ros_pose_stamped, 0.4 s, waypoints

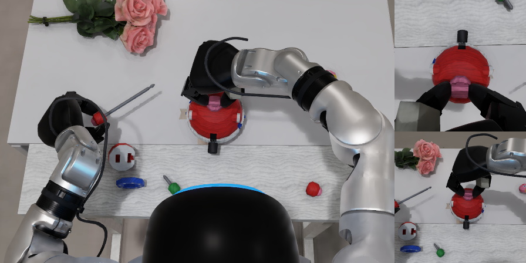R 332 10 117, -8 -2 -100, 7 100 -2, 18, tips -8 64 126, -12 91 123, -48 36 55. L 321 231 76, 35 -47 -81, 81 59 1, 24, tips 18 68 124, 18 99 128, 51 47 52. Camera -1 2 845, 35 5 -93, -1 -100 -6
right_pose: {position: {x: 0.3323, y: 0.0105, z: 0.1168}, orientation: {x: -0.035, y: -0.999, z: 0.009, w: 0.039}}
right_gripper: {position: 0.0184}
right_thumb: {thumb_x: -0.0084, thumb_y: 0.0641, thumb_z: 0.1259}
right_index: {index_x: -0.0125, index_y: 0.0910, index_z: 0.1230}
right_middle: {middle_x: -0.0475, middle_y: 0.0364, middle_z: 0.0553}
left_pose: {position: {x: 0.3211, y: 0.2306, z: 0.0761}, orientation: {x: 0.434, y: 0.846, z: -0.137, w: 0.278}}
left_gripper: {position: 0.0236}
left_thumb: {thumb_x: 0.0179, thumb_y: 0.0683, thumb_z: 0.1237}
left_index: {index_x: 0.0177, index_y: 0.0986, index_z: 0.1282}
left_middle: {middle_x: 0.0514, middle_y: 0.0468, middle_z: 0.0520}

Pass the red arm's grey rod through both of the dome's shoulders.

right_pose: {position: {x: 0.3324, y: 0.0104, z: 0.1170}, orientation: {x: -0.035, y: -0.999, z: 0.010, w: 0.038}}
right_gripper: {position: 0.0000}
right_thumb: {thumb_x: -0.0083, thumb_y: 0.0642, thumb_z: 0.1258}
right_index: {index_x: -0.0125, index_y: 0.0911, index_z: 0.1231}
left_pose: {position: {x: 0.3323, y: 0.2098, z: 0.0864}, orientation: {x: 0.536, y: 0.781, z: -0.169, w: 0.272}}
left_gripper: {position: 0.0000}
left_index: {index_x: 0.0177, index_y: 0.0987, index_z: 0.1282}
